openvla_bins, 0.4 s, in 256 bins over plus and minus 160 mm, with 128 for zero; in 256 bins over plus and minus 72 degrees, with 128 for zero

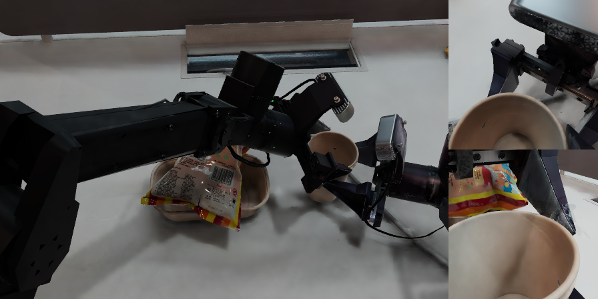R 168 27 715, -93 -20 31, 35 -70 62, 69. L 162 1 689, 83 19 52, 23 72 -65, 78. Camera 626, 0 -66 -75

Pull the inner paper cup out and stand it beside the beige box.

128 128 128 127 128 128 193 128 96 90 127 128 128 224
